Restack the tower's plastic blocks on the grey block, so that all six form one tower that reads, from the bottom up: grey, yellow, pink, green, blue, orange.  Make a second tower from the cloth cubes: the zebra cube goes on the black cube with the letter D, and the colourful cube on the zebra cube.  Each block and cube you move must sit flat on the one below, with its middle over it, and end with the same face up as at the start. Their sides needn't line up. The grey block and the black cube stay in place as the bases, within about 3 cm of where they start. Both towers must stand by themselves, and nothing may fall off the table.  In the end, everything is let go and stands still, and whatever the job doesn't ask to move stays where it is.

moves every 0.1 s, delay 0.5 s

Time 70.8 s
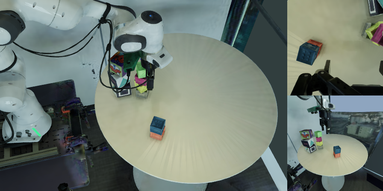C554 R507749443500600499503501600088e396640426

R512520464501511500500
R510516472501508501500
R511520473502509501500
R512521476502508500500
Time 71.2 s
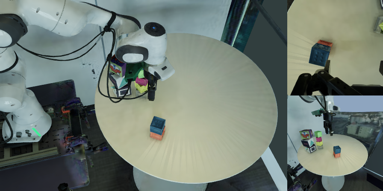C554 R510753432500600499512501599088e399641425

R513523478502508500500
R512521480502508500500
R511520486502507500500
R509518492502506500500
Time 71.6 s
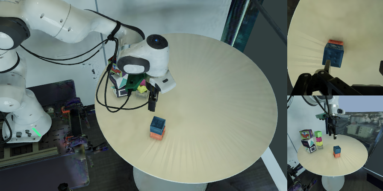C554 R512758422500600498521502598088e402642424

R508517496502505500500
R507515498502504500500
R506513498502504500500
R506512497502504500500
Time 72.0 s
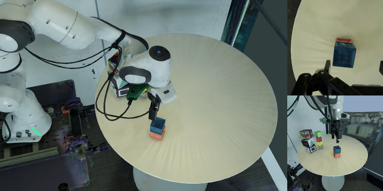C554 R514764415500600498528502596088e406644423

R506511497502504500500
R506511497502503500500
R505509498
R505506499
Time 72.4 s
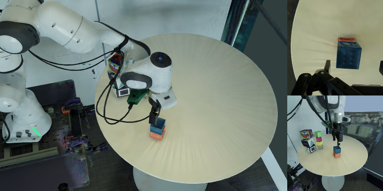C554 R514768414500600499531501595088e409645423

R505504500
R505502500
R505502500
R504502500
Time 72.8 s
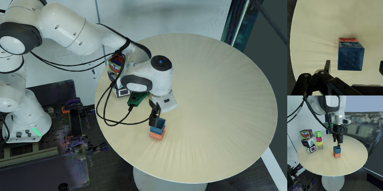C554 R515771413500600499534501594088e411646423

R504502500
R503502501
R501501502
R500500502
